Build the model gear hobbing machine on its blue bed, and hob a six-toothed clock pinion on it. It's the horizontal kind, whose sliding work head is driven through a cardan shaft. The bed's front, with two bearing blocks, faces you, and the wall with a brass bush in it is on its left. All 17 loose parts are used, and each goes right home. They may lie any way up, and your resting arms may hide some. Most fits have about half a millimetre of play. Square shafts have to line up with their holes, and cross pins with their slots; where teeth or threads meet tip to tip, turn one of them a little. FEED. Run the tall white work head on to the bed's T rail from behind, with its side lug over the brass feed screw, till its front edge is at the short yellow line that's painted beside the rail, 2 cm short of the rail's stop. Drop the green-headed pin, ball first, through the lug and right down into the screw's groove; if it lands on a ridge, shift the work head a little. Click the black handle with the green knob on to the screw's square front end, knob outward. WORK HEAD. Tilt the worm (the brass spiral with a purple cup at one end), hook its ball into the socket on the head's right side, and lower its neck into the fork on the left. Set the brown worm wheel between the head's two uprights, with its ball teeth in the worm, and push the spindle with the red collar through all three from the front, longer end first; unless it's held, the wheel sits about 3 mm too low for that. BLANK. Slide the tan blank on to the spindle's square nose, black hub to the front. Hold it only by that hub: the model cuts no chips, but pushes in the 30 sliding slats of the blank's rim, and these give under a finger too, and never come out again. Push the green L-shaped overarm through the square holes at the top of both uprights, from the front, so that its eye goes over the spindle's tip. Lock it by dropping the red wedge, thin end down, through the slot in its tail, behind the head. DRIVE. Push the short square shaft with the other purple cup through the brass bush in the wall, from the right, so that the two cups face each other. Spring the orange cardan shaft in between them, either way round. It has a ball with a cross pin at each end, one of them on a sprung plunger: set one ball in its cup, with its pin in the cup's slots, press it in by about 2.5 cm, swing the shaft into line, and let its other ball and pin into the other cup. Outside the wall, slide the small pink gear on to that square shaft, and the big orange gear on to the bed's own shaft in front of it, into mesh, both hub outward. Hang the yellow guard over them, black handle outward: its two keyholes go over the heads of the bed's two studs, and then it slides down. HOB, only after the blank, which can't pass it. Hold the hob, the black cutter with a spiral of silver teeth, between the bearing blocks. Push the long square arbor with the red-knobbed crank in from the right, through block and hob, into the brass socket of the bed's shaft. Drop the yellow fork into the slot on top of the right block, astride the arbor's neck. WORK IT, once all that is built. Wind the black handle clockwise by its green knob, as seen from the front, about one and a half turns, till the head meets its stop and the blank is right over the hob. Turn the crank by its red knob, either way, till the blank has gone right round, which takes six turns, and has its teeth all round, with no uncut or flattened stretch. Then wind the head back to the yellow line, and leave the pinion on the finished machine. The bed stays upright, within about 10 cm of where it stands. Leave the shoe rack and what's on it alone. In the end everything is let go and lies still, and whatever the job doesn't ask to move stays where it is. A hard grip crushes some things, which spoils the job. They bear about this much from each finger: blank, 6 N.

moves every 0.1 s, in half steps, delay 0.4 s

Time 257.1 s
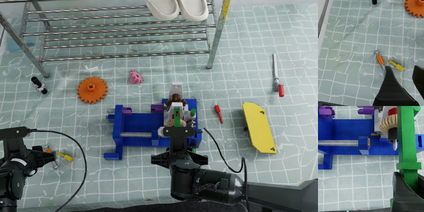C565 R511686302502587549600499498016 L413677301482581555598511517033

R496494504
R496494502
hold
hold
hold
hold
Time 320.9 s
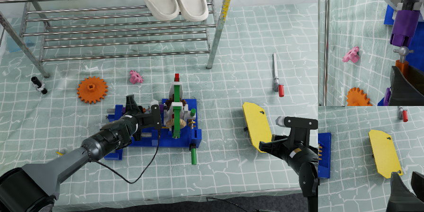C565 R580677308510579560599498487022 L484705341518576562514561422015

L511508511502502508490
L515508513502502508490
L519508513502502508490
L519508511502504508490
L519506511502508508490
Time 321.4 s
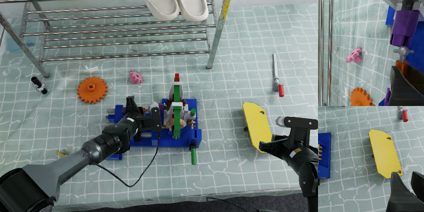C565 R580677308510579560599498487022 L484705341518573566513564425015

L519506511502508506490
L519504511504510506490
L519504511504508506490
L520506509502508506490
L520506509502508506490
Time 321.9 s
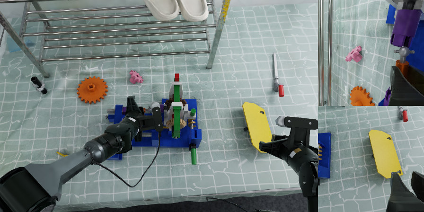C565 R580677308510579560599498487022 L484705341516574566513564425015

L519504511504510506490
L519504511504510506490
L520506509502508506490
L511504511504510506490
L505502510504510506490
L503502510504510506490
L497502510504510506490
L492502508504510508490
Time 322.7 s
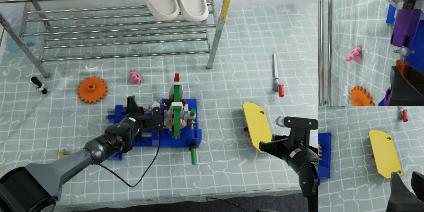C565 R580677308510579560599498487022 L484705341516574566513564425015

L490504505502506506490
L490506505502504506490
L490508505500500506490
L490508505500498508490
L490506505500498508490
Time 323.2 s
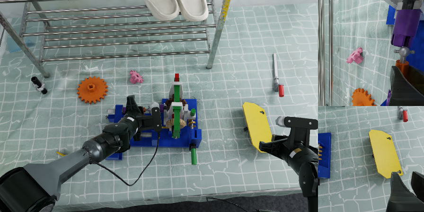C565 R580677308510579560599498487022 L484705342519573566510565425015

L490506505500498508490
L490506505500498506490
L490506505500498506490
L490506505500498506490
L490506505500496506490
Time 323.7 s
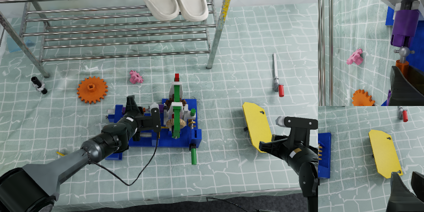C565 R580677308510579560599498487022 L484705342520573566509565425015

L490508505500496506490
L492506504502498506490
L496506502
L496506502502500506490
L496506504502500506490
L496506504500500506490
L496506504500500506490
L496506504500500506490
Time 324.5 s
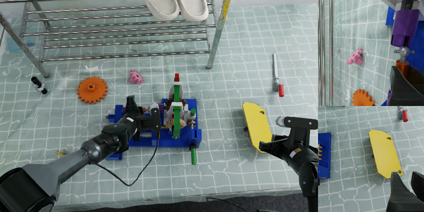C565 R580677308510579560599498487022 L484705342520573566509566425015

L496506504
L496504504
L496504504
L496506504
L496504504
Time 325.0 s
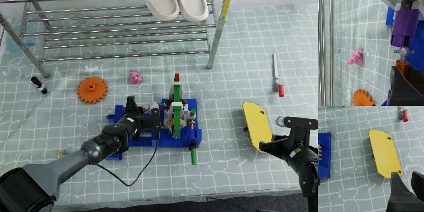C565 R580677308510579560599498487022 L484705342520572566509566425015

L496504504
L496504504
L496506504500496506490
L496508506500496506490
L500508506500496504490
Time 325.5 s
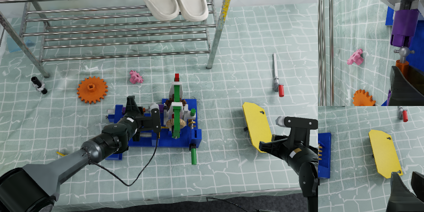C565 R580677308510579560599498487022 L484705342520573566508566425015

L504508504
L508508504
L514506505
L518506505
L522506505
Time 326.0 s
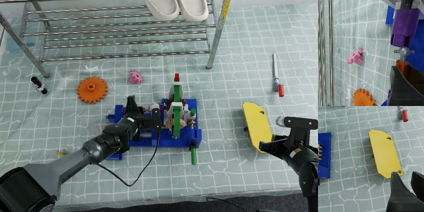C565 R580677308510579560599498487022 L484705342518573566509566425015

L520504505
L520502505
L520502503500508500490
L520502503502508500490
L520502503502508500490
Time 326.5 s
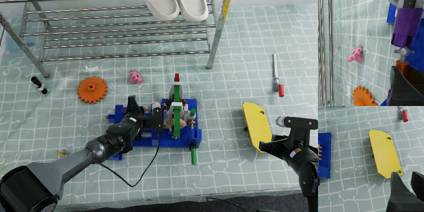C565 R580677308510579560599498487022 L484706342515573567510566425015

L520502503502506498490
L520502503502508500490
L520502503502508500490
L520502503502508500490
L520502503500508500490
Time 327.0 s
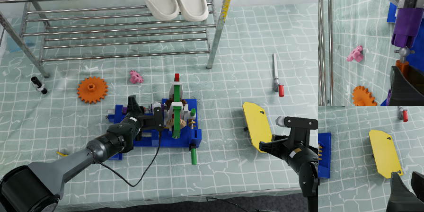C565 R580677308510579560599498487022 L484706342514573566510566425015

L512502503502508500490
L508500504502510500490
L502500504502508498490
L498502504502510500490
L492502502502508502490
L488502501502508502490
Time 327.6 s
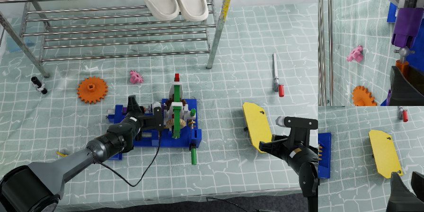C565 R580677308510579560599498487022 L484706342514573566510566425015

L488502501502504504490
L490504503
L492504502
L492502502
L492502504
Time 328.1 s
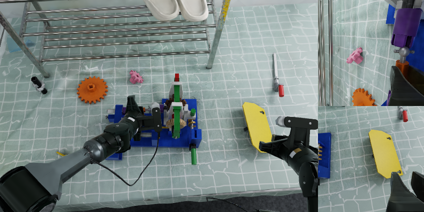C565 R580677308510579560599498487022 L484706342518573566509565425015

L492504502
L490502501
L490502501
L492504504
L492504502
L492502502
L494500504500500502490
L492502504
L492502502
L492502502
L492502504
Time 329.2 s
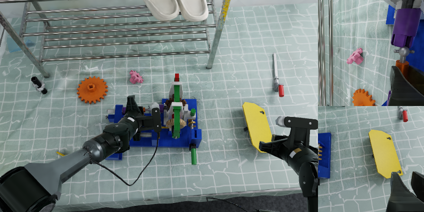C565 R580677308510579560599498487022 L484706342518573566509566425015

L492502504
L492502502
L492502502
L492502502
L492502502
L492502502
L494504502500498504490
L496508500
L500506500
L504506500
L508506500498498504490
L512506501
L518506501
L522504501
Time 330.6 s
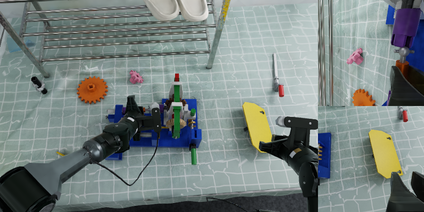C565 R580677308510579560599498487022 L484706342518573566509566425015

L522502501
L520500503502506500490
L520500501502508500490
L520500501502508498490
L520500501502508500490
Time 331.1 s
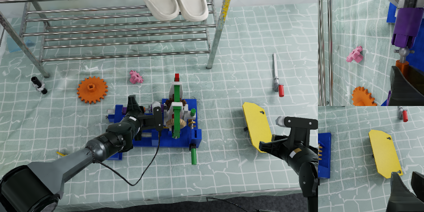C565 R580677308510579560599498487022 L484706342514574566510565425015

L520500501502508498490
L520500501502508498490
L520500501502508498490
L520500501502508500490
L520500501502508500490
L512500501502508500490
L506500500502510500490
L502500500502510500490
L502500500502510500490
L496500500504508502490
L490500499504506502490
L488500499502506502490
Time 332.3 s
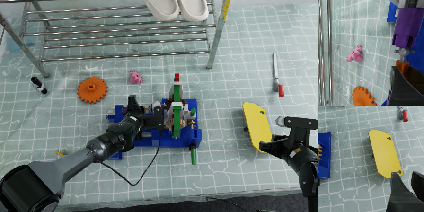C565 R580677308510579560599498487022 L484706342514574566510565425015

L488500501500502502490
L490502501500498500490
L490502501
L492502502
L490502501
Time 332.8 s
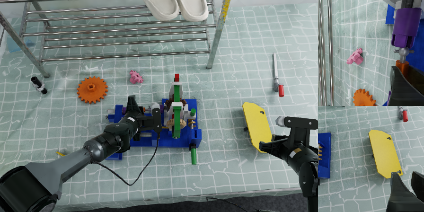C565 R580677308510579560599498487022 L484706342518573566507566425015

L490502501
L492502502
L492502502
L490502501
L490502501
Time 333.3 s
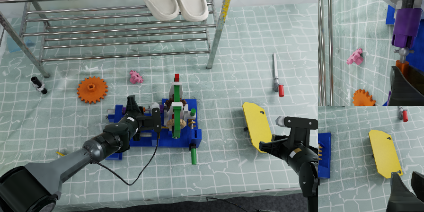C565 R580677308510579560599498487022 L484706342518573566508566425015

L498502500
L504504500498496502490
L502504500
L508504500
L512504501
L518502501
L522502501
L520500501
L518500501502506500490
L518500499502508500490
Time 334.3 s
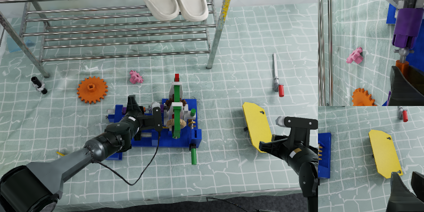C565 R580677308510579560599498487022 L484706342516574566510565425015

L518500499502508500490
L518500499502508500490
L518500499502506498490
L518500499502506498490
L518500499502508500490
L518500499502508500490
L518500499502508500490
L516500501492506498490
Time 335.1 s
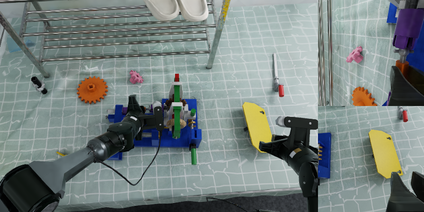C565 R580677308510579560599498487022 L484706343514574566510565425015

L512502503482506499490
L514500503474506497490
L514500501472506495490
L516502501472506495490
L516500499472506493490
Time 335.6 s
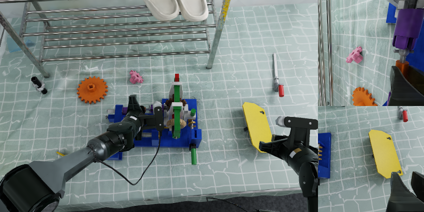C565 R580677308510579560599498487022 L484706343514575564509564423015

L516500499474504493490
L518500499474504493490
L518500499474504493490
L518500499474504493490
L518498499474504493490
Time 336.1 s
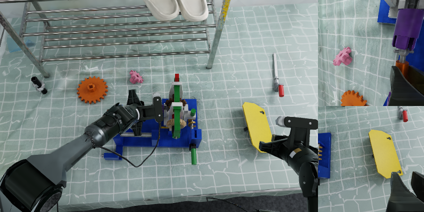C565 R580677308510579560599498487022 L484706343516587547510546412015

L518498499474504493490
L518498499484502493490
L518496501494502494490
L518496501
L518498501
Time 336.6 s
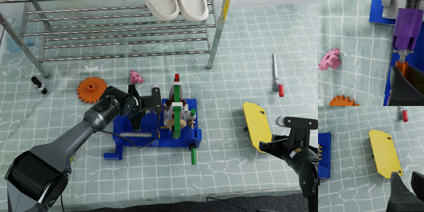C565 R580677308510579560599498487022 L484706343519594528510527404015

L518498501
L518498501
L516498501
L516498501
L512498503
L512498503
L510498503
L510498503
L502498500504498502490
L496500498504498506490
L490502499504498508490
L484502499505498510490
L480502499503496512490
L474504501503496512490
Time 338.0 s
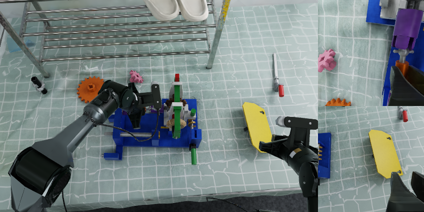C565 R580677308510579560599498487022 L484706343519595523511522403015

L468504500503494512490
L464504500503494514490
L470504500513496513490
L472502503521496511490
L472502503528496509490
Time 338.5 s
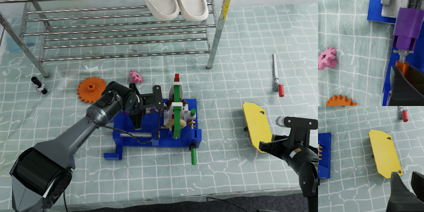C565 R580677308510579560599498487022 L484706343515595526511524404015

L472504501527496511490
L472504501527496511490
L470504498525496511490
L470506498516496509490
L468508498505496510490
